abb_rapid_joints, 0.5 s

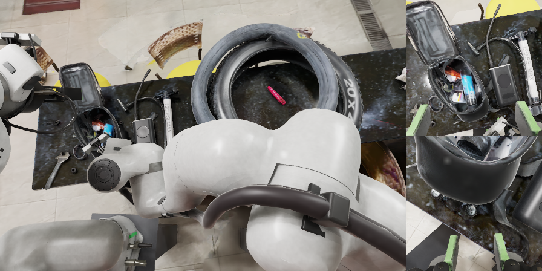R joints 51 25 18 -121 -43 158 62, 231 287 80, 24 22 -95, 70 -71 1, 43. L joints 5 -63 6 -161 0 126 10, 346 360 379, 46 -1 -89, 2 -100 2, 91. Camera 67 -5 907, 33 3 -94, 4 -100 -1
T_ROB_R: MoveAbsJ [50.7,25.4,17.7,-121.4,-43.4,158.1,61.8], vmax, fine, tool0;
T_ROB_R: g_MoveTo 42.8;
T_ROB_L: MoveAbsJ [5.4,-62.6,5.7,-161.3,0.5,126.2,9.7], vmax, fine, tool0;
T_ROB_L: g_MoveTo 90.8;

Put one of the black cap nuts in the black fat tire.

T_ROB_R: MoveAbsJ [51.8,27.4,16.7,-119.7,-45.1,159.3,64.1], vmax, fine, tool0;
T_ROB_R: g_MoveTo 42.6;
